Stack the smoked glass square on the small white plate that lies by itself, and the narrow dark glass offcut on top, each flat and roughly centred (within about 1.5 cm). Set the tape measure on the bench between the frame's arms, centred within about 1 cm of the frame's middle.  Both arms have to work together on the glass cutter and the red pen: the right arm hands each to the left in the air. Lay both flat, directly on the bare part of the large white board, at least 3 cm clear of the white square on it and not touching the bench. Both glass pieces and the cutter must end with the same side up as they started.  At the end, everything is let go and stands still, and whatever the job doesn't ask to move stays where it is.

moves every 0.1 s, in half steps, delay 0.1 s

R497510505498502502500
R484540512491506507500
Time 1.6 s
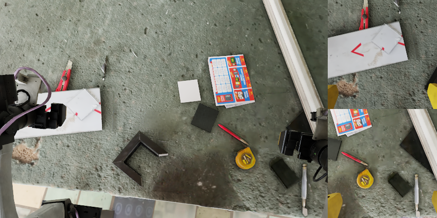C571 R594691294506588547599501486094 L417692315504588547600501490095

R467584523480512513500
R447626529470520518500
R435654529466530519500
R430668518465536513500
R430662501469540506500
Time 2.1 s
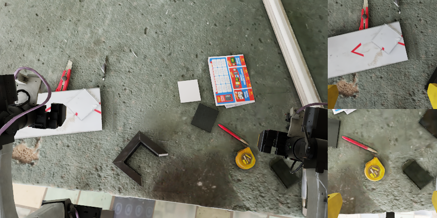C571 R584714295499596527598507480094 L417692315504588547600501490095

R440646490474540500500
R454616486481538494500
R475576491491532493500
R490536503501524494500
R501512510505516495500
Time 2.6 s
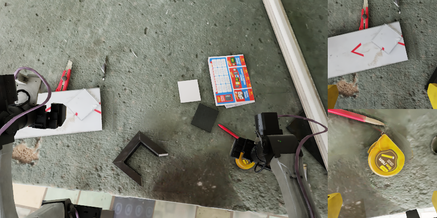C571 R572739290501600506593501464094 L417692315504588547600501490095

R503504510503510495500
R503504504501506496500
hold
hold
hold
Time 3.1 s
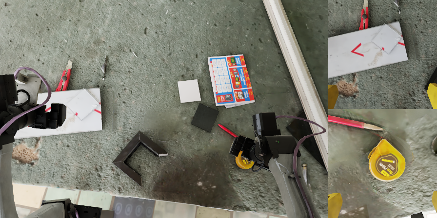C571 R572740291503600508591501460094 L417692315504588547600501490095

hold
hold
hold
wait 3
R500512500500500502493
R502522502500500502493
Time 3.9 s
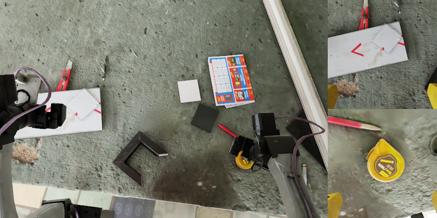C571 R572741291504600508591499459093 L417692315504588547600501490095

R503542504
R503554508
R501542510
R502536514
R502530518506498501500
